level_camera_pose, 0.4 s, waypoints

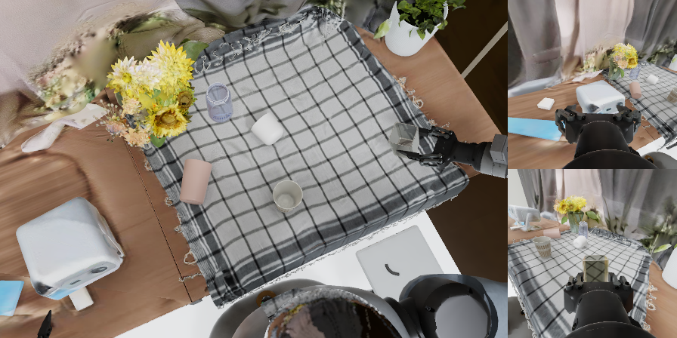R 382 1074 415, -79 47 39, 41 -7 91, 56. L -447 923 2, -1 58 81, 100 -3 4, 103. Camera 1184, 0 95 30, 100 0 0
R596769354421547539541493591056 L388731251499558581600497504103

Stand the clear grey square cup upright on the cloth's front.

R586777348412514545545499589015 L388731251498558581600497504102
